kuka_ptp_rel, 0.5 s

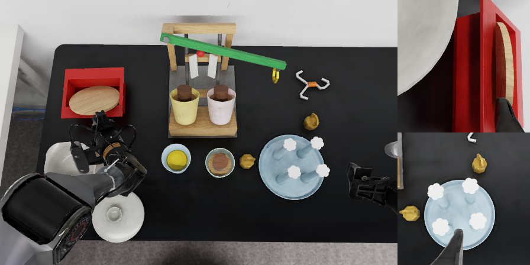R joints -9 51 -45 3 54 -3, 228 -323 327, 54 -7 -84, -12 -99 0, 85. L joints -33 125 -49 -77 -55 -54, 402 244 109, 73 48 -49, 55 1 83, 23. Camera 149 -6 859, 28 -1 -96, -2 -100 0

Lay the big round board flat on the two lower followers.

R: GRIP(85.5)
L: PTP_REL {A1 3.89, A2 3.51, A3 -3.25, A4 4.09, A5 1.10, A6 -0.70}
L: GRIP(22.1)
